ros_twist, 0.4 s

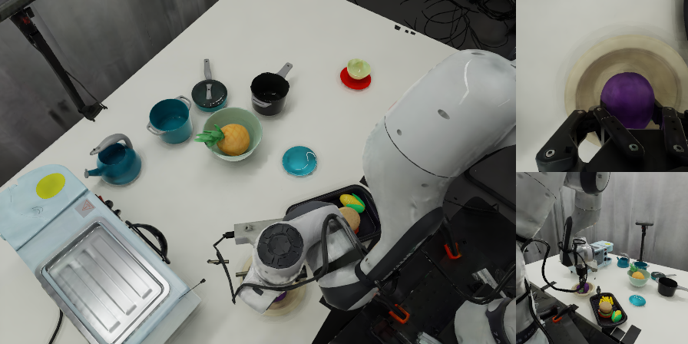R 369 271 33, 0 0 -100, -54 -84 0, 56. Camera 287 389 890, 35 -29 -89, -64 -77 0

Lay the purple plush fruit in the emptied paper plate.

twist: {linear: {x: 0.002, y: 0.001, z: 0.089}, angular: {x: 0.00, y: 0.00, z: 0.00}}
gripper: {position: 0.075}
